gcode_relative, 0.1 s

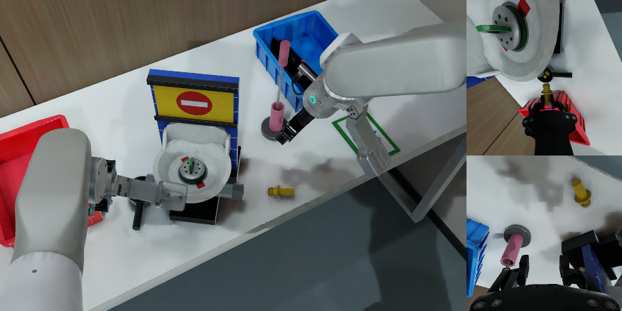R 570 -87 142, 38 6 -92, -37 92 -9, 35. L 640 242 87, 43 -18 -88, -73 51 -46, 16. Camera 151 252 830, 50 -26 -83, -46 -89 0

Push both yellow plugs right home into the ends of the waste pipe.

T1 G91 G1 X-13.0 Y4.4 Z-19.2 A-1.0 B3.6 C7.2 S35.9
T2 G91 G1 X0.0 Y0.0 Z0.0 A0.0 B0.0 C0.0 S0.0
